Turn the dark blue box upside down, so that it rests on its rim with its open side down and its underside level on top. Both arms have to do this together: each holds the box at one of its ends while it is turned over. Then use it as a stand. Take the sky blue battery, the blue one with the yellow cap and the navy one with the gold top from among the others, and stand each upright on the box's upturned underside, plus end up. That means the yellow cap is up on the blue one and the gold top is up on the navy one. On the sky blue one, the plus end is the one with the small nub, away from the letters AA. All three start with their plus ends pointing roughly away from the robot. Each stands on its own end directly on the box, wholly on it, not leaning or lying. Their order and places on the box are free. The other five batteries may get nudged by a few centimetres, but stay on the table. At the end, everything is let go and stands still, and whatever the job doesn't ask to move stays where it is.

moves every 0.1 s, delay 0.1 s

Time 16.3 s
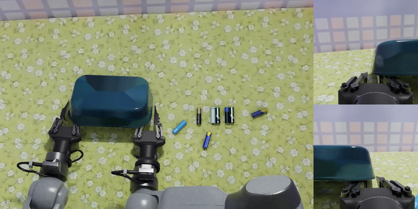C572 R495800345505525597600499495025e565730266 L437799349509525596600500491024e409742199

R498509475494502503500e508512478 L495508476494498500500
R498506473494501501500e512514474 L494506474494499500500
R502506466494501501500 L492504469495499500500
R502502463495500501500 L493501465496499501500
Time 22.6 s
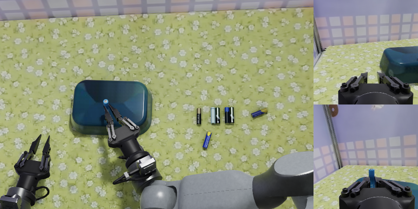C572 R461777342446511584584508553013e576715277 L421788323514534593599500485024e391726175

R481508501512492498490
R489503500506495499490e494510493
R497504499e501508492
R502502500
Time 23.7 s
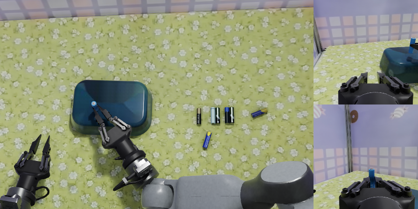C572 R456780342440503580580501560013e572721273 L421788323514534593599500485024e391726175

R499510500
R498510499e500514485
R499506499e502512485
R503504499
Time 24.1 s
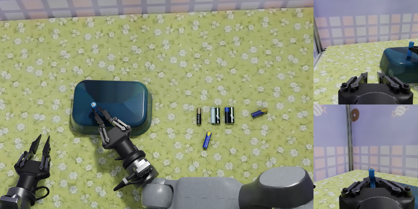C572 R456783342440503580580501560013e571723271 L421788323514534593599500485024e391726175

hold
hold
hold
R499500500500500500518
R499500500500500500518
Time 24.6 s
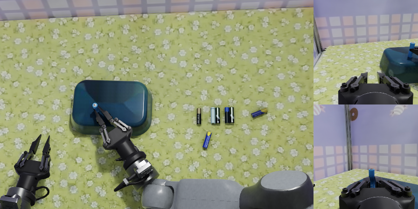C572 R456783342440503580580501560015e572724269 L421788323514534593599500485024e391726175

R500500500500500500515
R500500500500500500505
hold
hold
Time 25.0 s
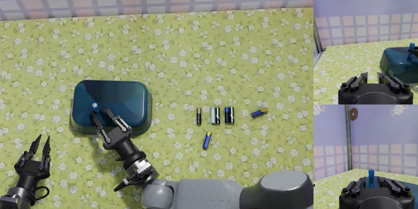C572 R456783342440503580580501560030e573724269 L421788323514534593599500485024e391726175

hold
R504498494
R508497489
R520498483494503499500
R531499481489505498500e537494483
R540497484481508498500e544487484
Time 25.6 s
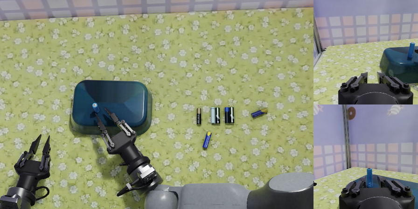C572 R462782336443510581582503557030e580722267 L421788323514534593599500485024e391726175

R550500491474513497500
R549494494474513497500
R547490497475513497500
R548491498475513496500
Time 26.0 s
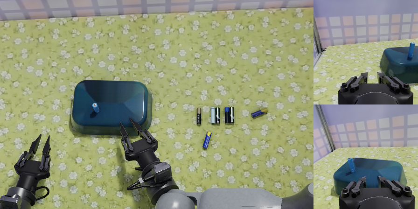C572 R482785331460546579592517536030e594714263 L421788323514534593599500485024e391726175

R547490497475513497500
R547491499475513497500
R547493500475513496500
R547499501476513496500
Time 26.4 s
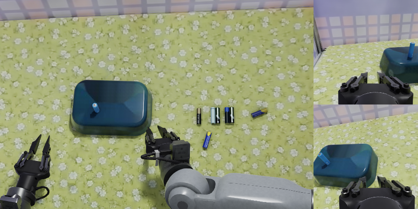C572 R502786327478577559597521510030e603705263 L421788323514534593599500485024e391726175

R547505501476513496500
R549511502475514496500
R549512503475514496500
R549513503476514495500e499484512
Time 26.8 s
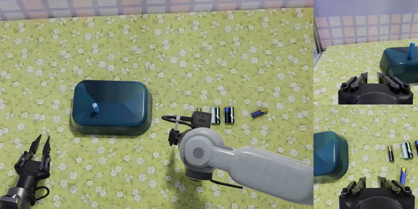C572 R520791323490596527598514485030e606699265 L421788323514534593599500485024e391726175

R549514502476514495500e495485515
R539510504481511496500
R528507505487508497500
R512503503494504498500
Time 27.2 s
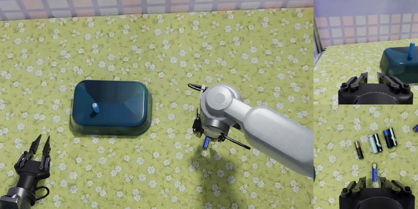C572 R536796322497600499595502468030e605695269 L421788323514534593599500485024e391726175

R503500504
R498499501
hold
hold
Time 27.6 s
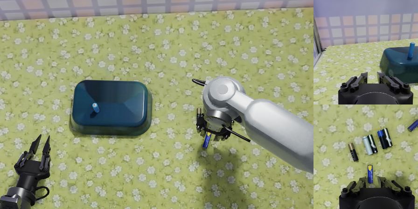C572 R537796323498600498594501466030e603696270 L421788323514534593599500485024e391726175

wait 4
R500508501
R500517502500499500500
R501523500
R501524498
R500515498
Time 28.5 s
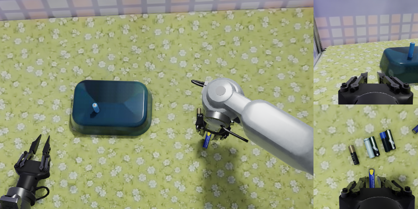C572 R537803324498600499594501467030e602697271 L421788323514534593599500485024e391726175

R500506497
R500502498
R501502498
R501502498
R500502499
R500501499
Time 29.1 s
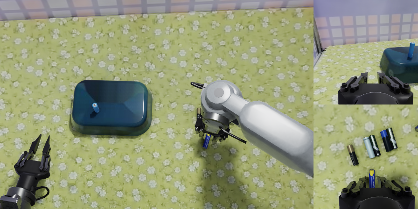C572 R537804324498600498594501467030e601698271 L421788323514534593599500485024e391726175

hold
R500500500499500500470
R500500500500500500470
R500500501500500500481
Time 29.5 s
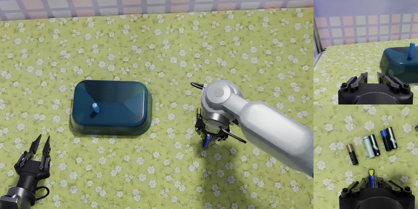C572 R537805323498600498594501467013e601698271 L421788323514534593599500485024e391726175

R500500500500500500488
R500500500500500500488
R500500500500500500488
R500493500
R500487500
R493477504505498501490
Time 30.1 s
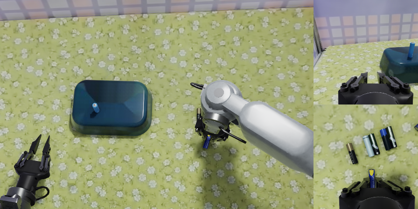C572 R537803322499600497595500468013e602697270 L421788323514534593599500485024e391726175

R487471507510496502490
R473470509518491504490
R462472512525488505490e512491493
R456475506526486505490e508495494
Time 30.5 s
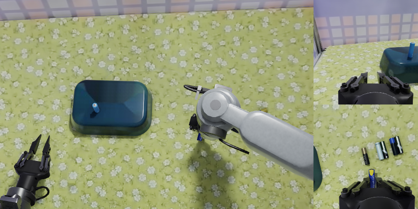C572 R527791328493597522597512479013e606695268 L421788323514534593599500485024e391726175

R458477504526486504490
R457477505527486504490
R456480501526486504490
R455486501525486504490
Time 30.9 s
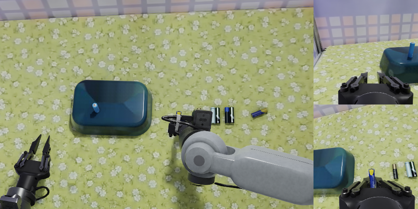C572 R510781334481579558598520505013e606696266 L421788323514534593599500485024e391726175

R454491501525486505490
R455500501525486504490
R457508501525487504490
R457512502525487504490
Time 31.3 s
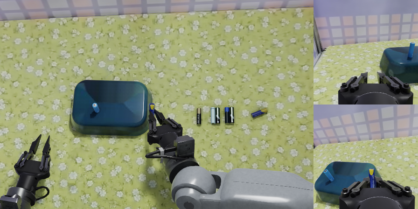C572 R491776338463549579593519532013e601704266 L421788323514534593599500485024e391726175

R457513502525486503490e470527506
R457512504525487503490e466529506
R456511506526487503490
R465510504520490502490
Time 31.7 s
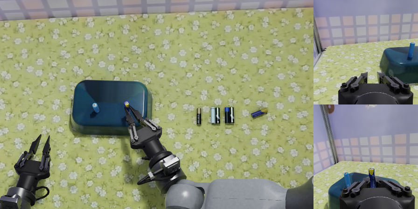C572 R474777341445513583584507554013e591714267 L421788323514534593599500485024e391726175

R474510503514493501490
R486505501507496501490e487515493
R495505500e497509492
hold
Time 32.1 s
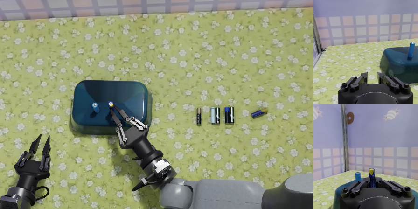C572 R467780341440503580580501560013e583721267 L421788323514534593599500485024e391726175

hold
hold
hold
R500503500
R500507500
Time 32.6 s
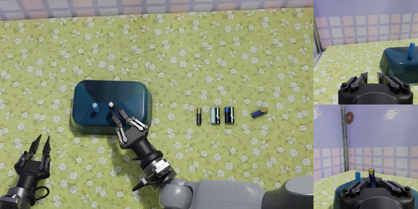C572 R468780342440503580580501560013e583722265 L421788323514534593599500485024e391726175

R499509500
R499510499e498512487
R499506499e500510487
R502504499
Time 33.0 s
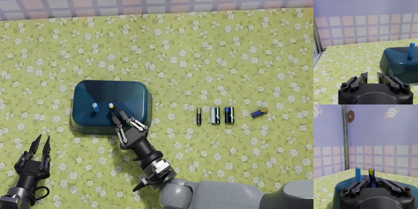C572 R468784342440503580580501560013e582724264 L421788323514534593599500485024e391726175

hold
hold
hold
R499500500500501500518
R499500500500501500518
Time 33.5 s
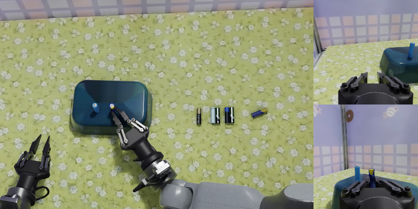C572 R468784342440503580580501560015e582725262 L421788323514534593599500485025e391726175

R499500500500500500515
R500500501500500500505
hold
hold
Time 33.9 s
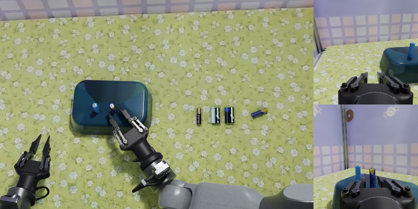C572 R468784342440503580580501560030e583725262 L421788323514534593599500485025e391726175

hold
R505497494
R510496488
R526497485493505501500
R540500486487510503500e534493477
R550498493481515506500e537490474
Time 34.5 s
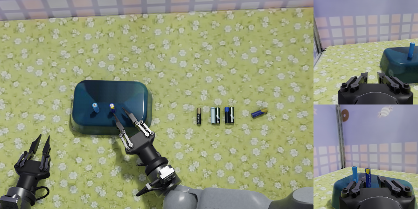C572 R476782337446508584584507554030e589722258 L421788323514534593599500485025e391726175

R559500501476519507500
R559497504475520507500
R558495505475520507500
R557494505476520507500
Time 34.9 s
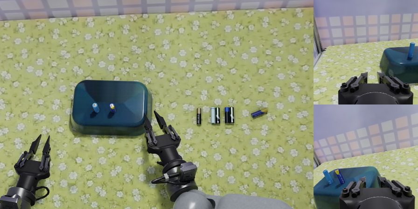C572 R500785338470538587593531519030e602716252 L421788323514534593599500485025e391726175

R557492508477520506500
R558492509477520506500
R558490511478521507500
R559494512478521507500
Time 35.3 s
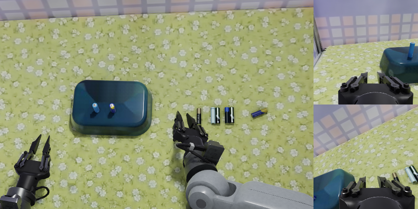C572 R523785338489567574589539478030e610706251 L421788323514534593599500485025e391726175

R558499512478520506500
R560504513477521505500
R561508513477521506500
R561509515478521506500
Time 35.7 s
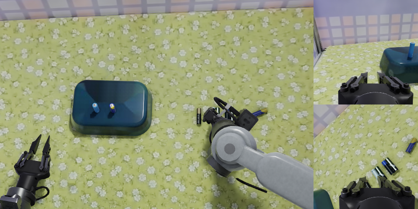C572 R545789340499589546574532441030e614700252 L421788323514534593599500485025e391726175

R564511513477522505500
R561511513477522505500e492494519
R558511513477522506500e486498525
R547509512482517504500
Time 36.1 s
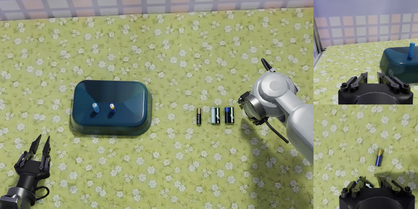C572 R570795341499599511550510414030e612698257 L421788323514534593599500485025e391726175

R534507511487513503500
R514503506493507502500
R503500505499503501500
R497499502
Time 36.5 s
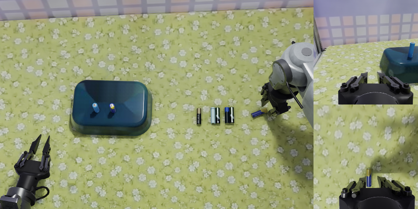C572 R578796344497600500539501408030e608698262 L421788323514534593599500485025e391726175

hold
hold
hold
R498509500500501500500
R497518501500503500500
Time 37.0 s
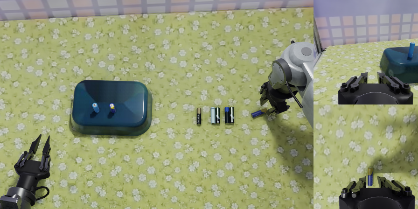C572 R578797344497600501538502408030e607699263 L421788323514534593599500485025e391726175

R497522499
R498522497
R500514497e494511499
R500506497e496508498
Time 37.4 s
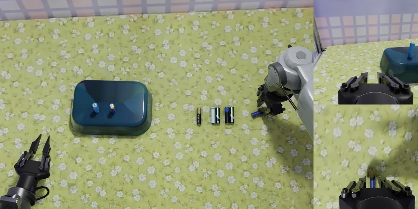C572 R578804344497600500536501407030e606701263 L421788323514534593599500485025e391726175

R498502499
hold
hold
hold
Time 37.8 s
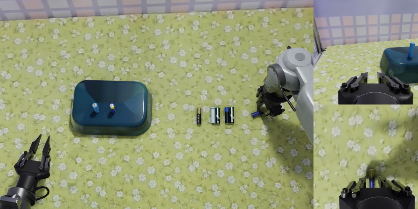C572 R577804344497600500536501407030e605703263 L421788323514534593599500485025e391726175

R500500499500500500470
R500500499500500500470
R500500500500500500481
R501500500500500500488
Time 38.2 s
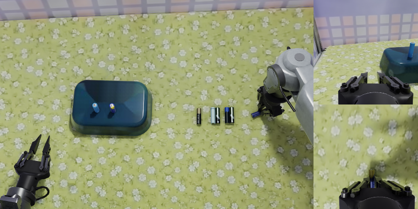C572 R577804344497600500536501407013e605703263 L421788323514534593599500485025e391726175

R501500500500500500488
R501500500500500500488
R501492500
R500485500
R488476502506496499490
R478470503511491497490
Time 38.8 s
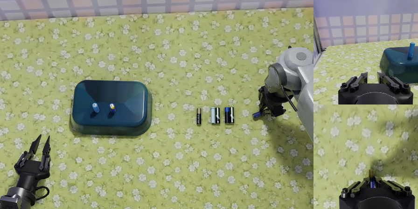C572 R576799344498600503537503407013e607701261 L421788323514534593599500485025e391726175

R462473499518484495490
R451479497524479494490
R443483490524476493490
R445483489524477493490
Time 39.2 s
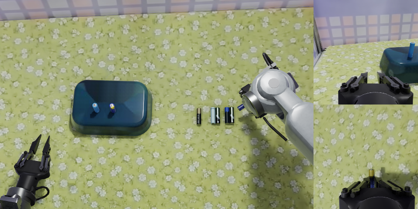C572 R559789346503594535561526425013e613699254 L421788323514534593599500485025e391726175

R443483490524478494490
R443484488523478493490
R441486489523478493490
R440487489523478494490
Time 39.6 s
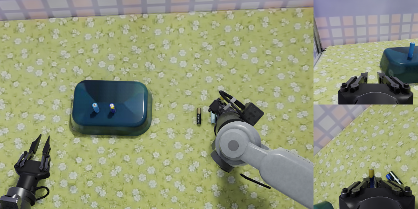C572 R538780346498574568583539460013e614701250 L421788323514534593599500485025e391726175

R440496488523477494490
R441503488523478493490
R443510488522479493490e482520508
R442511489522478493490e480520509
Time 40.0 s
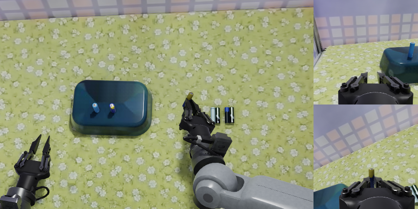C572 R515777344479546586593536503013e609708251 L421788323514534593599500485025e391726175

R444510492523478492490
R445509493523479493490
R444510492523479493490
R444510493524479492490
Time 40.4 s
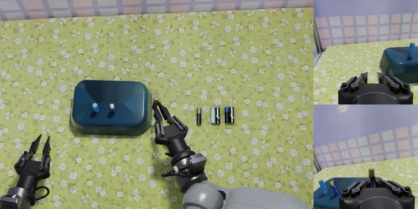C572 R493778343455517588589517542013e601716254 L421788323514534593599500485025e391726175

R456509495519484494490
R467507498514488496490e479518500
R481501500507494498490e489511497
R496502501
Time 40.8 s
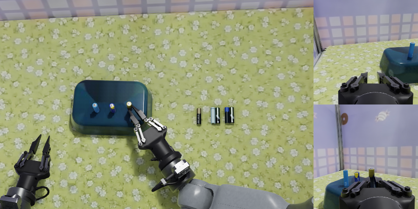C572 R480780342441503580580500560013e593722256 L421788323514534593599500485025e391726175

R498500499
hold
hold
hold
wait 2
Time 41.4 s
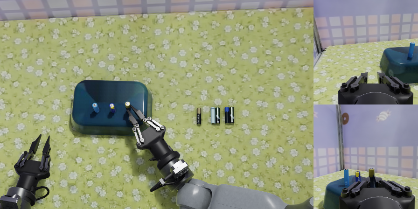C572 R479780342441503580580501559013e592723255 L421788323514534593599500485025e391726175

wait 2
R500504500
R500508500
R501511500
R500511499e496509490
R500507499e498507490
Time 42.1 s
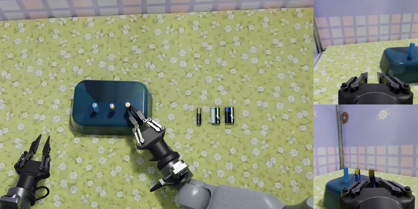C572 R479783342440503580580501560013e591724255 L421788323514534593599500485025e391726175

R501503500
hold
hold
hold
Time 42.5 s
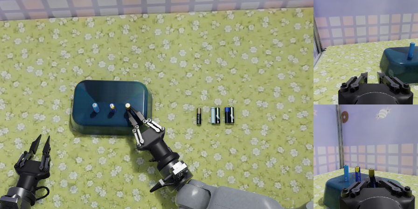C572 R479783342441503581581501559013e591725253 L421788323514534593599500485025e391726175

R500501500500499500528
R500501500500499500528
R501501500500500499523
R501500500500500500507
hold
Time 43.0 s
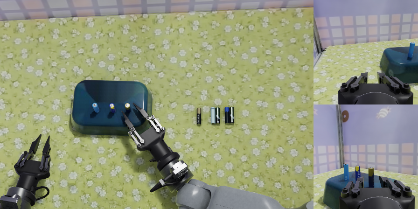C572 R479784342440503580580501560040e591725253 L421788323514534593599500485025e391726175

hold
hold
hold
R503499496
R506497492
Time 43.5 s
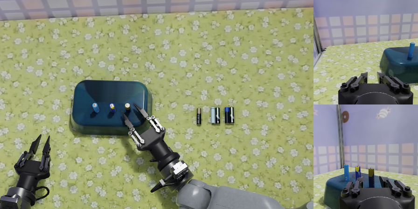C572 R479784341440503580580501560040e592725252 L421788323514534593599500485025e391726175

R513493481
R519491472e523494478
R524487466e530489473
R528482465
